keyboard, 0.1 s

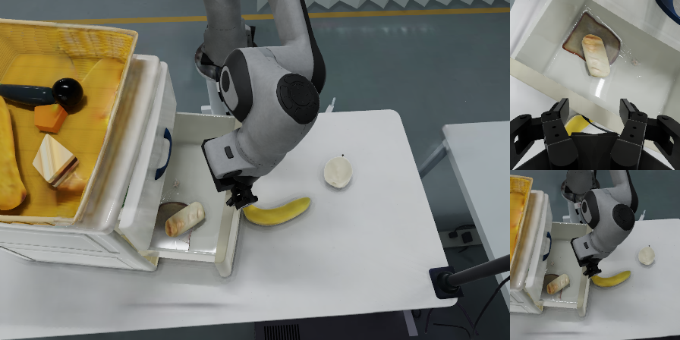R -58 650 306, -36 93 3, -37 -17 92, 59. Camera 865, 0 88 47, 100 -1 0

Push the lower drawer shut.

> d16 f8 w7 k2 e5 j4
